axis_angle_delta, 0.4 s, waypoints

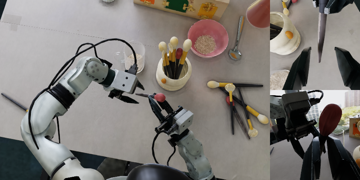R 269 47 167, 61 77 19, 79 -58 -19, 10. L 279 92 123, -7 -78 -62, -99 14 -7, 39. Camera 91 54 908, 24 6 -97, 25 -97 0

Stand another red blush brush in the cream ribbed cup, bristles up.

right position: 0.1 -0.1 0.2; rotation: 0.81 -0.05 0.59 0.3; gripper: 0.0
left position: 0.0 2.1 1.3; rotation: 0.90 -0.25 -0.35 0.7; gripper: 3.9
